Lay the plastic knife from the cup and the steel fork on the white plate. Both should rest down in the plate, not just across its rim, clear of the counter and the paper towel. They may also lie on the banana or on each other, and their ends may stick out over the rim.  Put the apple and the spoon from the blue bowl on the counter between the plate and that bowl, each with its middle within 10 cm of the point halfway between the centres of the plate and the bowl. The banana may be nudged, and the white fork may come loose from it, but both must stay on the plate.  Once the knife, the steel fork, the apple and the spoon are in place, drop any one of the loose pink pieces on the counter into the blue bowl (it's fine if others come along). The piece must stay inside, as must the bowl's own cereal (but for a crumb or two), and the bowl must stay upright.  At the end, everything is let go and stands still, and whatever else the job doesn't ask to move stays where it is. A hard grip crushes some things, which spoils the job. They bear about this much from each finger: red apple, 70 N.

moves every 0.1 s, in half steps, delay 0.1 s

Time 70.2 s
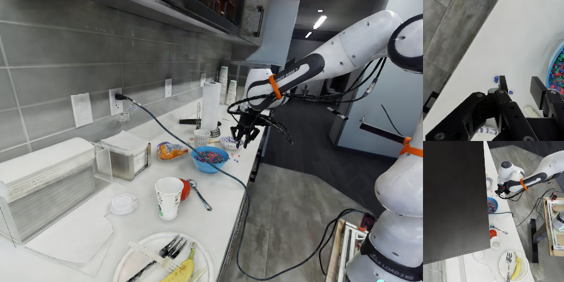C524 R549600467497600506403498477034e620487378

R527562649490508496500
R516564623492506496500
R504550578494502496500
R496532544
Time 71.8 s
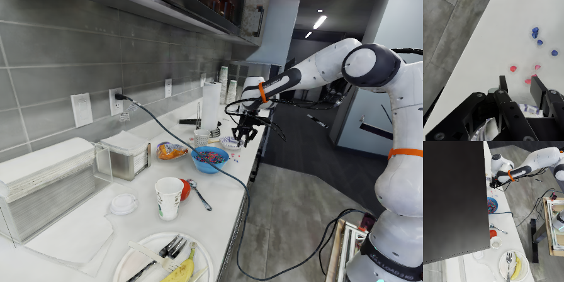C524 R554611492500600500401500483034e617501399

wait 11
R496506500500490500500
R492512502500480500500
R494530502500460500492
R498546502500442500492
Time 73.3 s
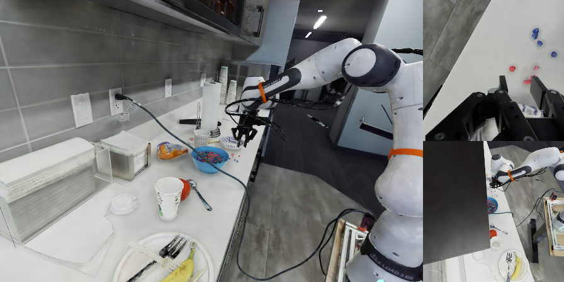C524 R554611491501600500403500475032e616501400

R500552502500442502494
R500552504500448502500
R500556506502466504500
R500562508502480504500
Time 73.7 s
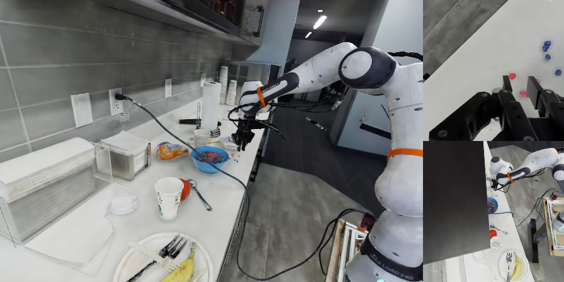C524 R554618491502600499413501450026e616504402

R500560506502490504500
R500556506502494504500
R500540506
R502524508
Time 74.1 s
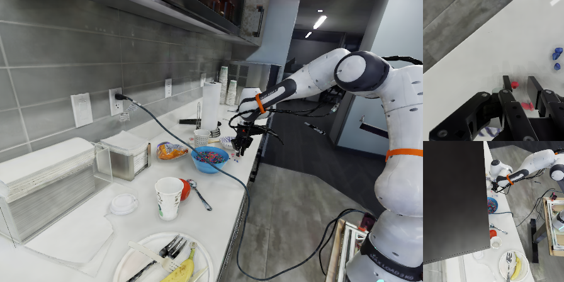C524 R553625491501600498415500447026e616506404

R502512508
R504510508
R504510508
R504510506
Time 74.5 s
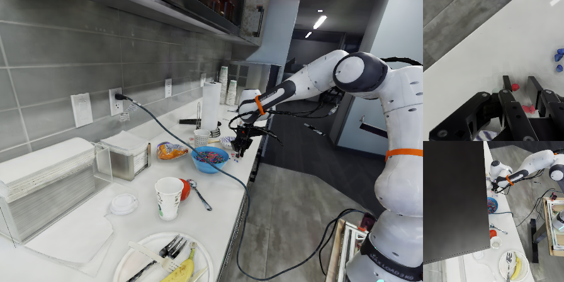C524 R553625491501600498416500446026e616507405

R504510504
R502508502
R502508498
R502504498500500500474
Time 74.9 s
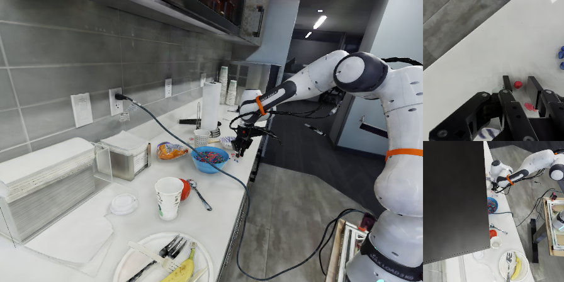C524 R554625492500600500416500446026e616507405

R500498498500500500474
R500498496500500500477
R500498494500500500487
R500494494500500500493
